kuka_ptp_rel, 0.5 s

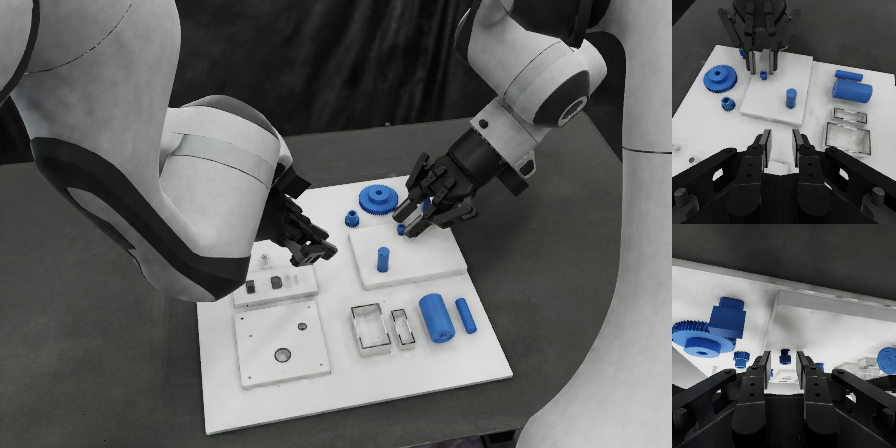R joints -1 36 -13 -114 54 107 -20, 507 -223 43, -17 75 -64, -97 -23 -1, 26. L joints -29 14 -4 -137 -94 154 86, 437 -76 102, 14 -63 -77, -97 -22 1, 22. Camera -107 9 720, 67 -13 -73, -19 -98 0

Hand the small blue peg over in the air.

R: PTP_REL {A1 -0.14, A2 -0.03, A3 0.01, A4 -0.13, A5 0.05, A6 -0.01, A7 -0.16}
R: GRIP(0.0)
L: PTP_REL {A1 0.00, A2 0.00, A3 0.00, A4 0.00, A5 0.00, A6 0.00, A7 -0.11}
